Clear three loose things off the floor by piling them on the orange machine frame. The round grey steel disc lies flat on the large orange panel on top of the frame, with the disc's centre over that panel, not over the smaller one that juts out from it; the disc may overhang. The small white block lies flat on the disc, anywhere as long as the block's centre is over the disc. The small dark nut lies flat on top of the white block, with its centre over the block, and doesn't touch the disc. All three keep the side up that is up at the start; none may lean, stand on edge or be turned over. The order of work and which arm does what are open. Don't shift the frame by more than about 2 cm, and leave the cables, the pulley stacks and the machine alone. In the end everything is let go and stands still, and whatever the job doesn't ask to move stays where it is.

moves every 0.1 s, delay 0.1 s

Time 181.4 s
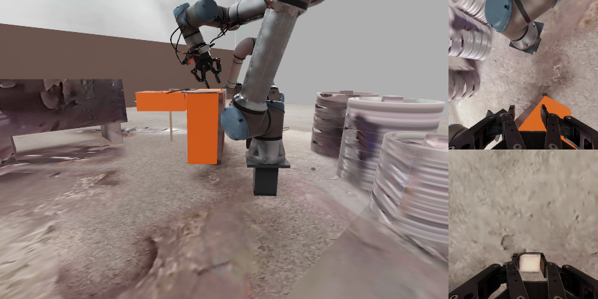C517 R512588753479597485559500419041 L485506515534592521414539468051

L528488545518490527500
L529483544523488522500
L530479542526488516500
L530477538528488511500
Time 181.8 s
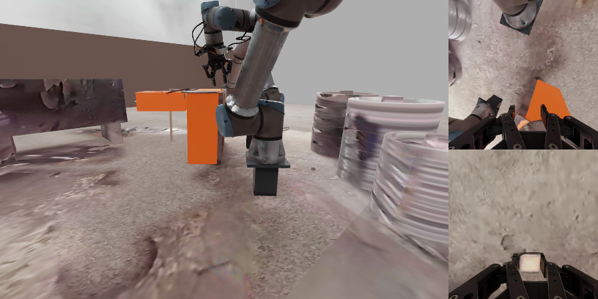C517 R512588753479597485559500419041 L492504526509594534409521465051

L529475534528489506500
L527476529527490502500
L524478524524492499500
L520482518520494498500
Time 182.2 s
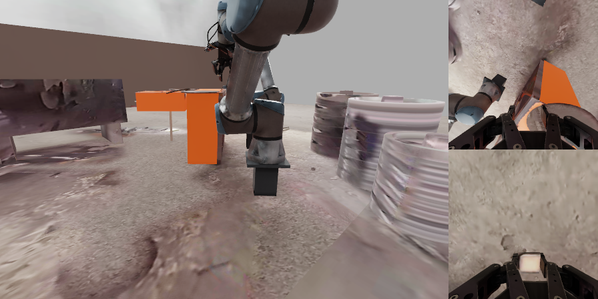C517 R512588753479597485559500419041 L499498535498584555411523461051

L515487512514496497500
L510492507509497498500
L505495504505498498500
L503498502
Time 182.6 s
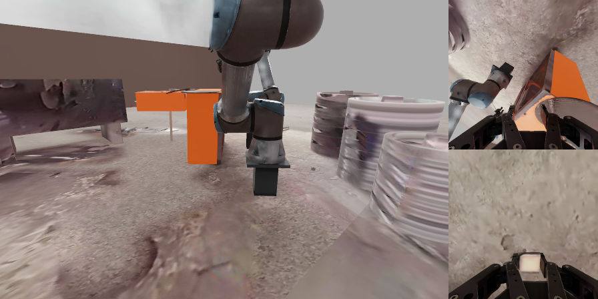C517 R512588753479597485559500419041 L503495538497576565413530461051

hold
hold
hold
L502503503
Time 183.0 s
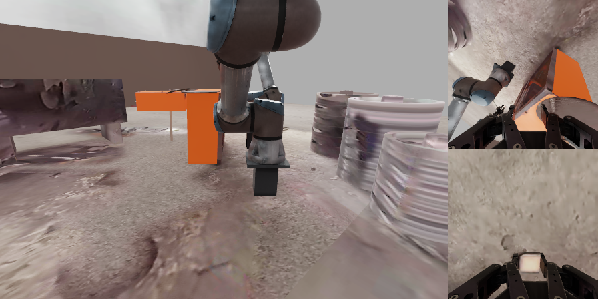C517 R512588753479597485559500419041 L503494539497575567413531461051

L510509511498501497500
L522518522496502493500
L538530535492503489500
L556543547488504484500
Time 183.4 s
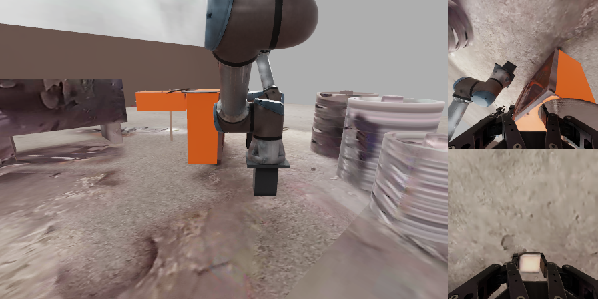C517 R512588753479597485559500419041 L505496541499575566414533461051

L575558554484505480500
L593572556479505478500
L577560543483504482500
L588570538479503482500
